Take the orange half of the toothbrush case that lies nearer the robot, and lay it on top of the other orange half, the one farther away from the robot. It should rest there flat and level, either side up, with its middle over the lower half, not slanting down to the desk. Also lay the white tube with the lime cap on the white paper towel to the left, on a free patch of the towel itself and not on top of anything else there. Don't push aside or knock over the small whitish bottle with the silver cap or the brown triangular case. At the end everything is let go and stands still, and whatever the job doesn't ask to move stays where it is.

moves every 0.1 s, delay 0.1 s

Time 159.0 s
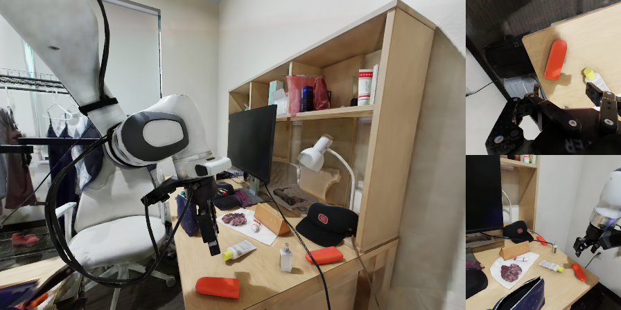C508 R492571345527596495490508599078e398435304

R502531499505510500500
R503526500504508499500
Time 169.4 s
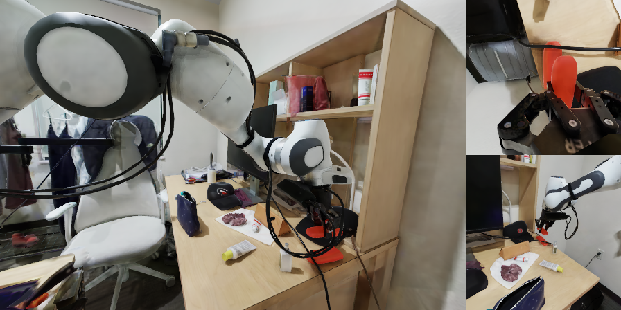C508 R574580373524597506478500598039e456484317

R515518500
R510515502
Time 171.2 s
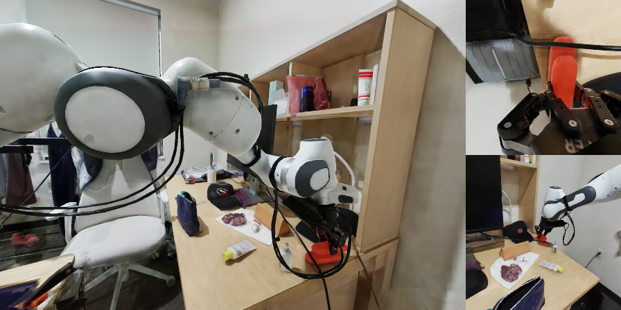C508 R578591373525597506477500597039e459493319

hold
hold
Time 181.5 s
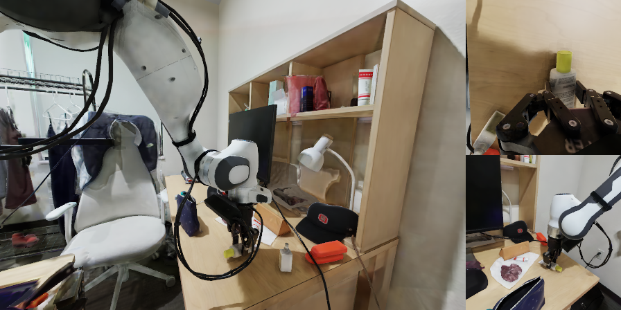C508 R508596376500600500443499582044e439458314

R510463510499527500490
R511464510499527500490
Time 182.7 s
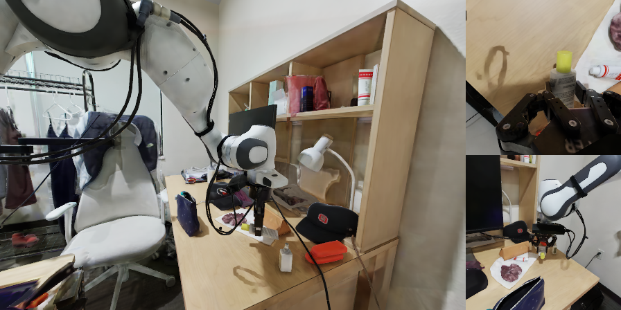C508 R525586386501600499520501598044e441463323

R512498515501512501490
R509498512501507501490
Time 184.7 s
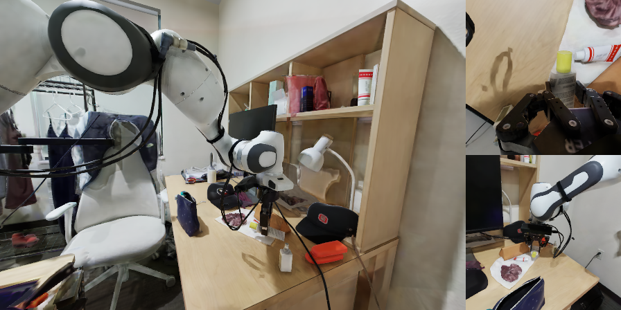C508 R532590393500600500534501594044e445472328

R497501498
R497501498
R498501499
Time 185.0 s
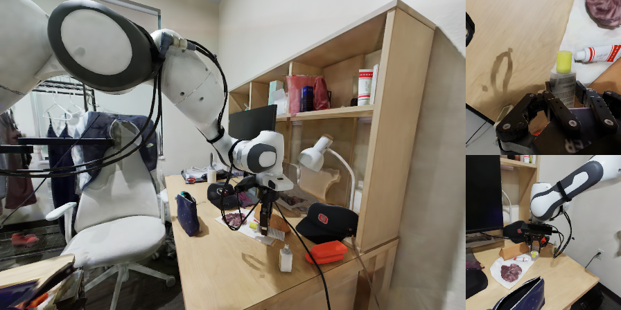C508 R532590393499600499534501594044e445472328

hold
hold
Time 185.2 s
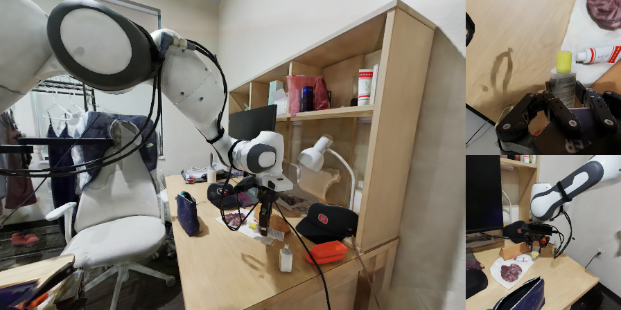C508 R531590392499600499534501594044e445471328

hold
hold
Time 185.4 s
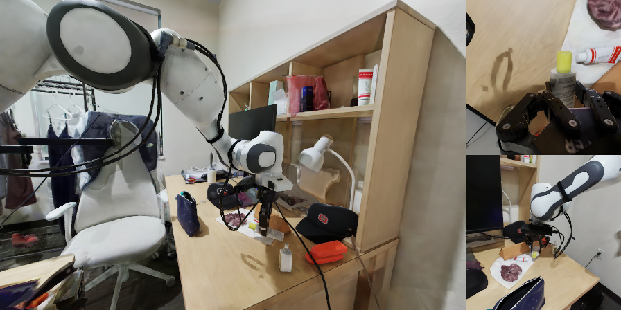C508 R531590392499600499534501594044e445471328

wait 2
R501504504
R500507507
R500510509
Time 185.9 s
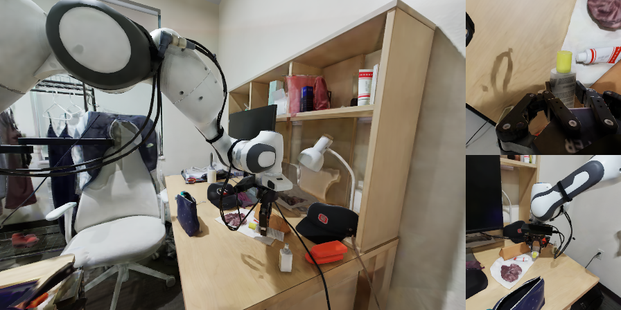C508 R531590392499600499534501594044e445471328

R500510509
R502512508
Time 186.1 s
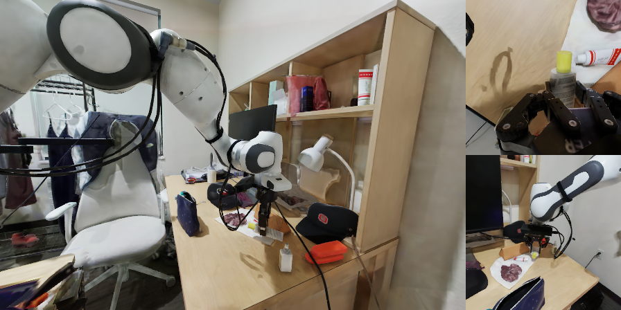C508 R530590393499600499533501594044e445471328

R503515506
R504517505
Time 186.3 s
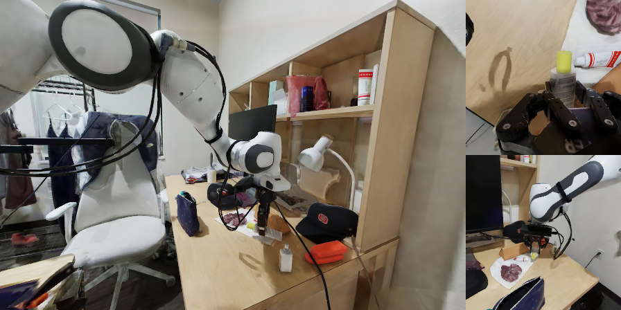C508 R530591394499600499533501594044e445471329

R505518505
R505515505
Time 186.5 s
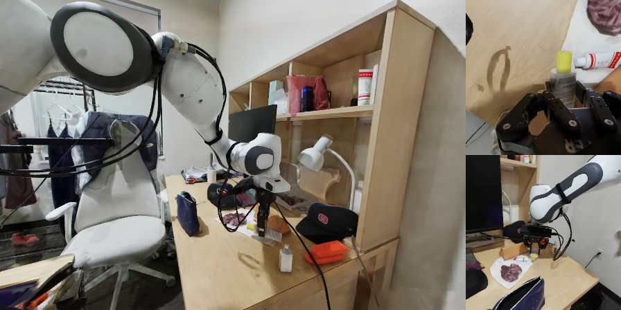C508 R529592394499600499533501594044e445472329

R505512505
R505509505
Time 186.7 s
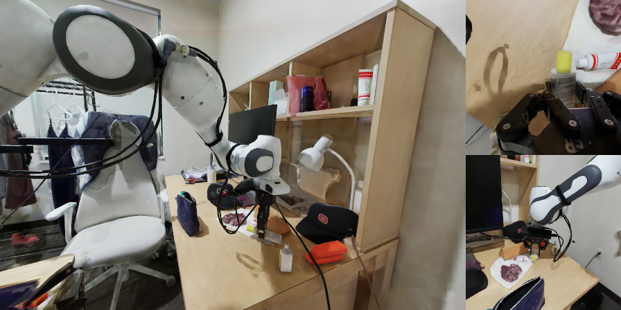C508 R529594394499600499533501594044e446473329

R505507505
R505506505
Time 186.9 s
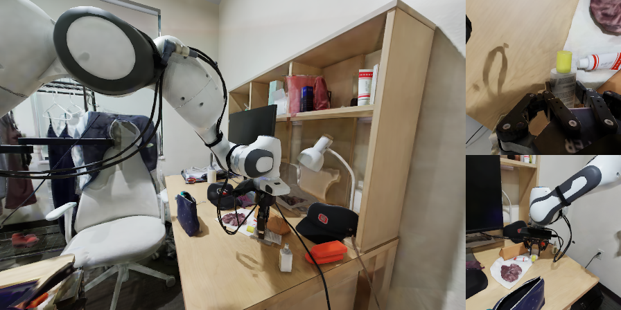C508 R529594394499600499533501594044e446473329

R505506505
R505506505
R505505504
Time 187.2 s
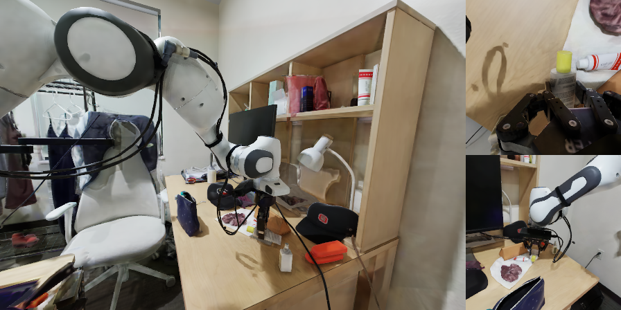C508 R529594394499600500533501594044e446473329

R505503503
R505501502
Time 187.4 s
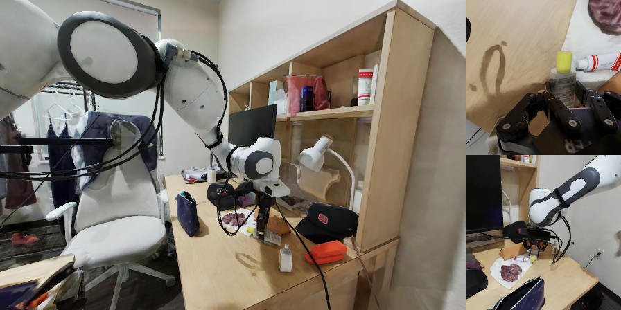C508 R530595395499600500534501594044e446474330

R503500501
hold
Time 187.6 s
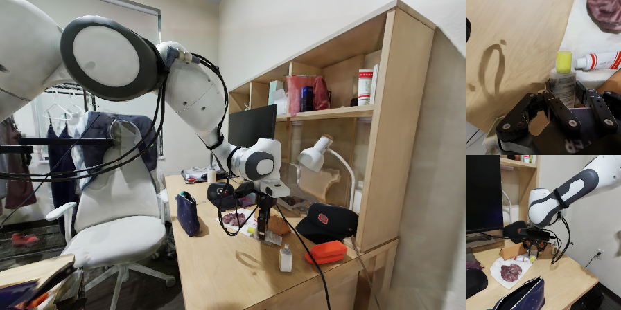C508 R530596395499600500534500594044e447475330

hold
R499499498
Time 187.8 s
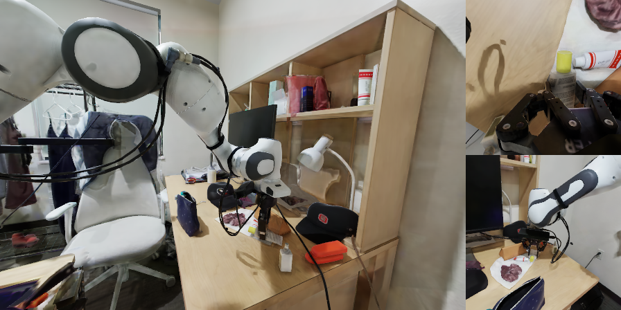C508 R531596395500600500534500594044e447475330

R499499498
R499499498
R499499498
R499499498
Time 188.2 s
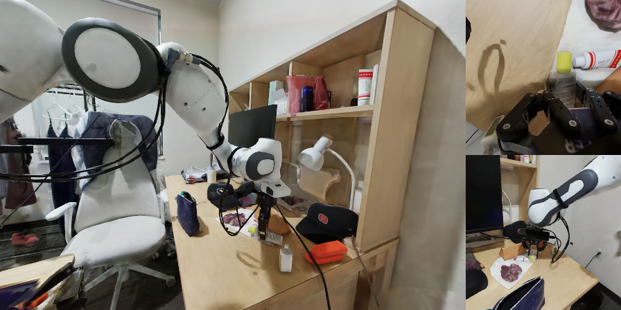C508 R531596395500600500534500594043e447475330

R498499498
R498499499
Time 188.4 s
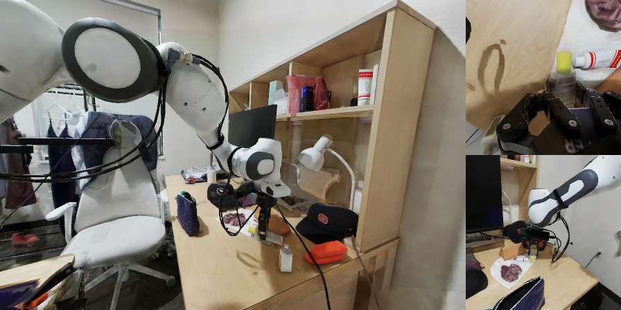C508 R531596395500600500534500594043e447475330

R499499499
hold
hold
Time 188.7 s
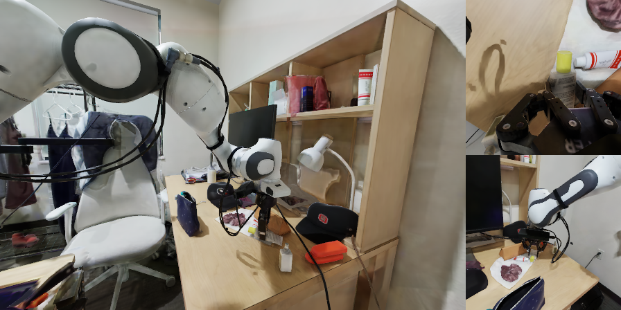C508 R531596395500600499534501594043e447475330

hold
R499500500
R499502500
R499502500500500500517
R499502500500500500517
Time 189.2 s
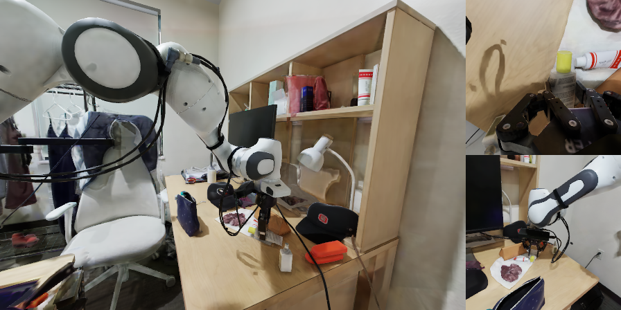C508 R531596395500600499534501594043e447475330

R499502500500500500517
R499502500500500500511
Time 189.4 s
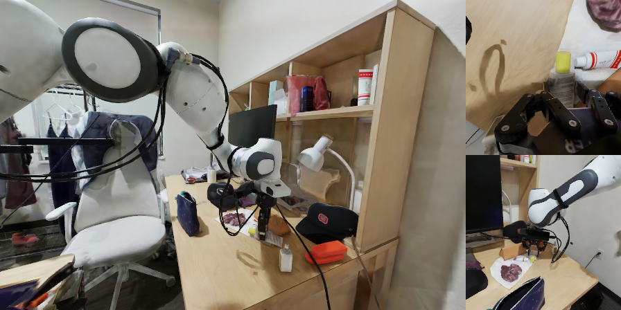C508 R531596395500600499534501594058e447475330

hold
hold
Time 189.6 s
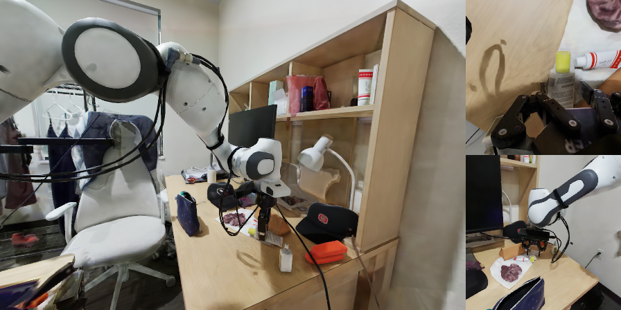C508 R531596395500600499534501594061e447475330

hold
hold
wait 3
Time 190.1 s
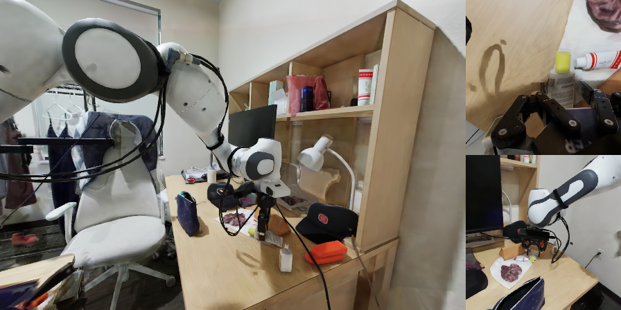C508 R531596395499600499534501594061e447475330

hold
R499487499
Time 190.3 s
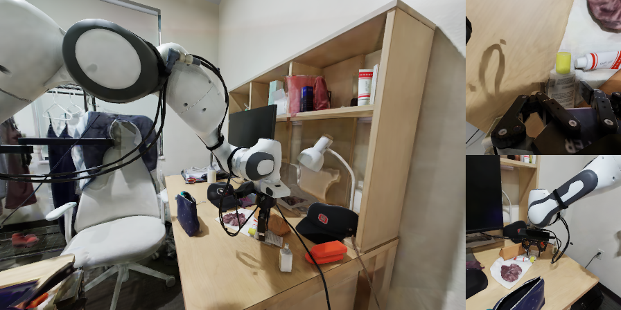C508 R531596395499600499534501594061e447475330

R498475498
R494457497
R490441495
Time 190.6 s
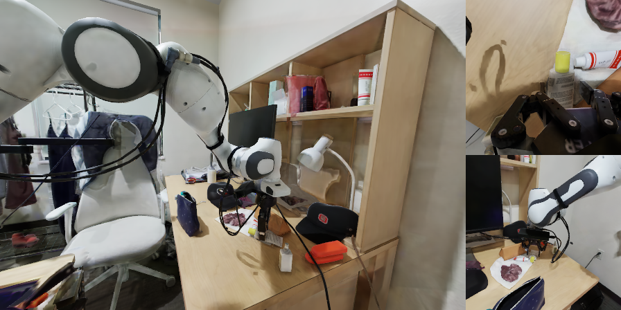C508 R531595395500600499534501594061e446475330

R483432492500500500517
R477430491501500501517
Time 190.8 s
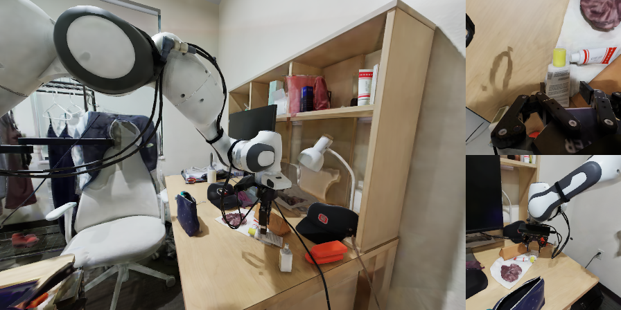C508 R532587395501600499534501594062e444471329

R473437490501500502526
R472446489502501502517
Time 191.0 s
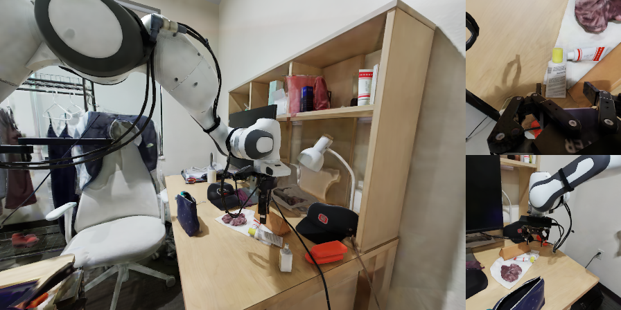C508 R530577394502600498533501594076e441466328

R477465491502501503509
R482480492502501503500
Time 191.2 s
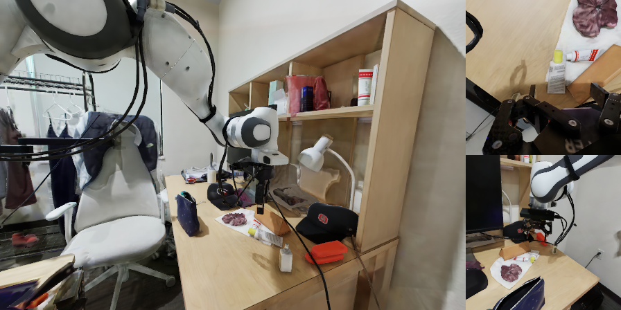C508 R528570394502600498534501594088e437461326

R486492495502500503500
R489497497502500503500
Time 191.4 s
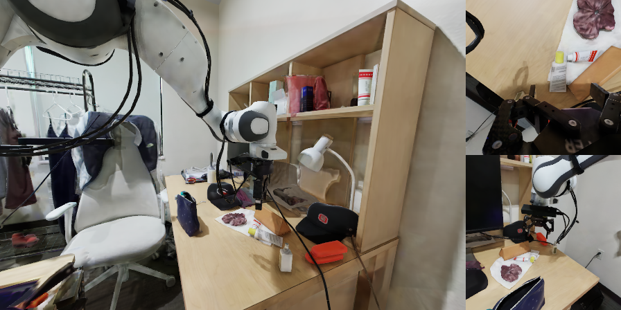C508 R526567392502600498534501594089e436459325

R491498499502500503500
R492496500503500502500
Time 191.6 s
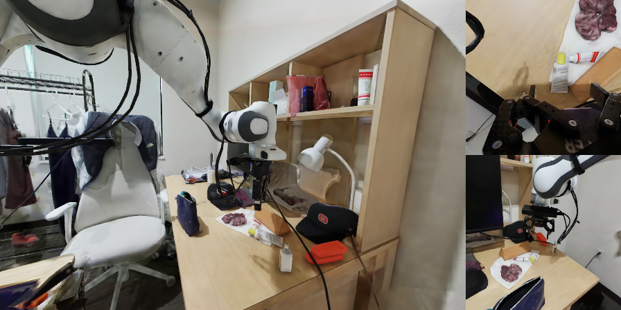C508 R526567392502600498534502594089e435458325

R494495500
R496495499
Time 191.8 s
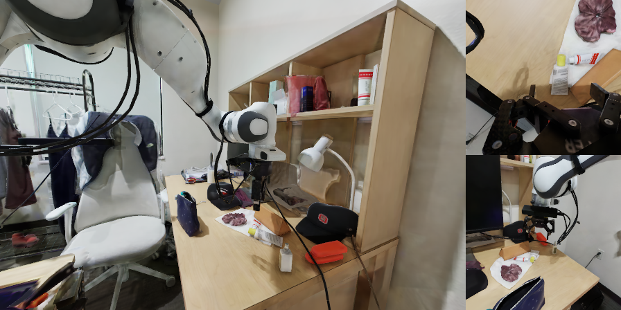C508 R525567392500600499535501594089e435458324

R498496499
R499498500
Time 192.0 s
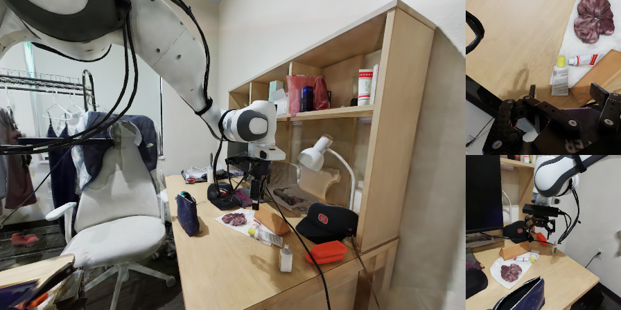C508 R524566392500600500535500594089e435457324

hold
R501502501
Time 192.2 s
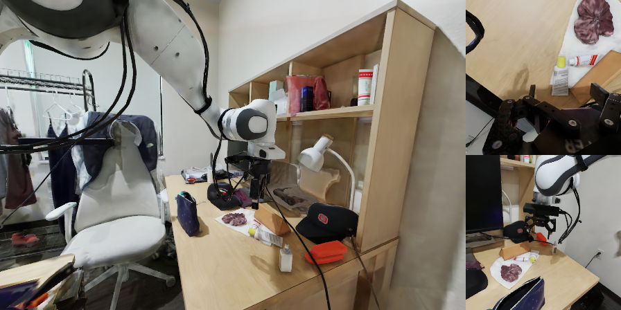C508 R523566392500600500535500594089e434457323

R502502501
R503501502
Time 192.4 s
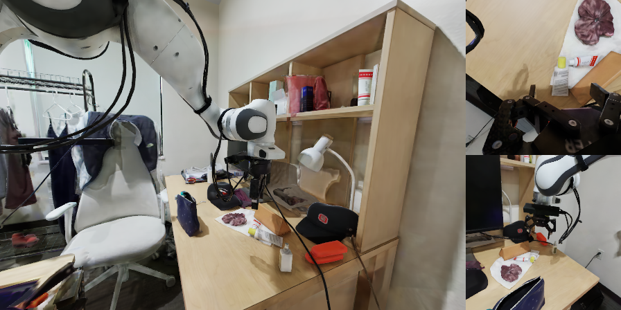C508 R523566392500600500534500594089e434456323

R503501502
R503501501
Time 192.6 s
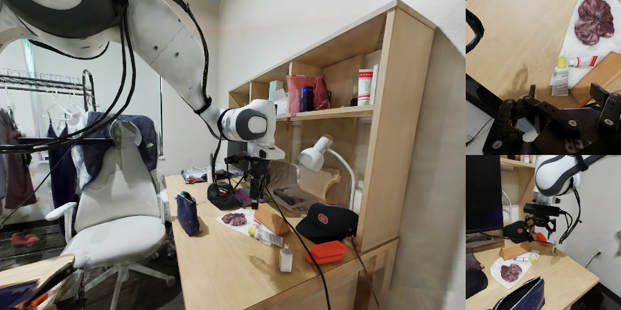C508 R523566392500600500534500594089e434456323

R502501501
R502501501
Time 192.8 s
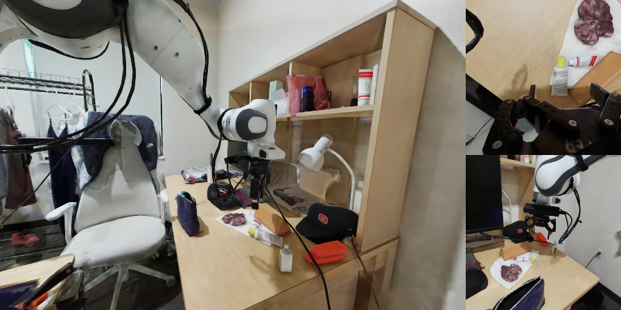C508 R524566392500600500534500594089e434457323

R502501501
R502501501
R502501501
R502501501
R502501501
R502501501
R502501501
R502501501
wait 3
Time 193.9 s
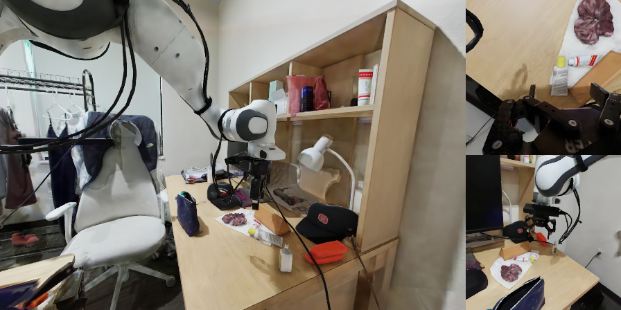C508 R524566392500600500534500594089e435457323

done
